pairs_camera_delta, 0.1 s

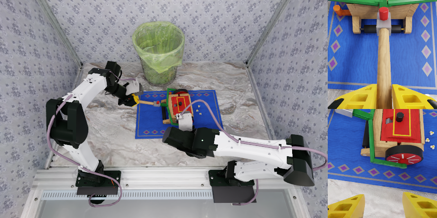R 77 93 735, -10 -20 97, 99 -14 8, 39. L -136 -41 843, 62 38 69, 8 84 -53, 14. Camera 853, -1 -50 -87

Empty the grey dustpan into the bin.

R: position x=+0 y=+0 z=+0 grip=+1 | L: position x=+15 y=-12 z=-1 rotation rx=+2.6 ry=+0.3 rz=+1.6 grip=-14
